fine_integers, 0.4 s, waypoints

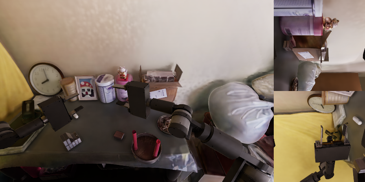R 604 90 250, 49 86 -11, -6 -9 -99, 86. L 655 322 167, 81 -59 0, -1 0 100, 86. Base. Camera 145 0 583, 83 0 -56, 0 -100 0
60400,8969,25028,-16390,4394,-3806,8600,65490,32189,16658,14449,7228,7378,8600,0,0,0

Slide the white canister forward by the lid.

60395,8976,25030,-16394,4389,-3809,8600,65492,32204,16655,14441,7244,7375,8600,1984,111,0
